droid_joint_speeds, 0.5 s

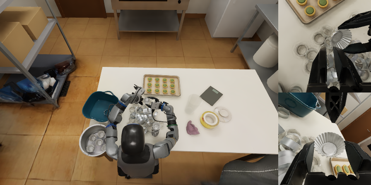R joints -43 -35 4 20 7 -17 57, 383 -90 144, 51 84 -18, 69 -28 66, 51. L joints -108 21 -49 47 -81 79 6, 386 -45 174, 47 -44 -77, -66 -75 2, 12. Camera -193 -20 1123, 56 -1 -83, -3 -100 -1

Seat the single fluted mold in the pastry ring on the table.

[0.60, -0.15, -0.27, -0.43, 0.26, 0.24, -0.03, 0.51, 0.37, 0.41, 0.41, -0.57, -0.48, 0.06, 0.35, 0.26]
